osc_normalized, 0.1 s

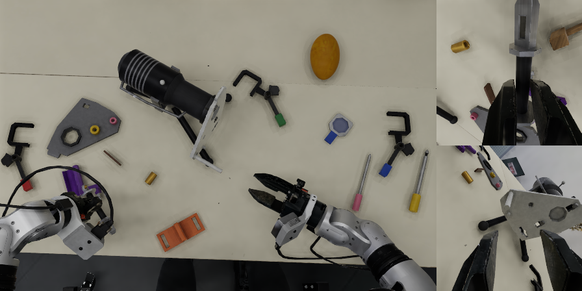R 257 -57 104, 43 90 -8, 55 -19 82, 34. L 212 256 73, 23 -25 -94, -57 75 -34, 12. Camera 144 13 840, 25 1 -97, 3 -100 0

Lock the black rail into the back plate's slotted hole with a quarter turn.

[0.017, 0.045, 0.061, 0.065, 0.087, -0.046, 0.15, 0.035, -0.083, 0.006, -0.097, -0.018, 0.071, 1.00]
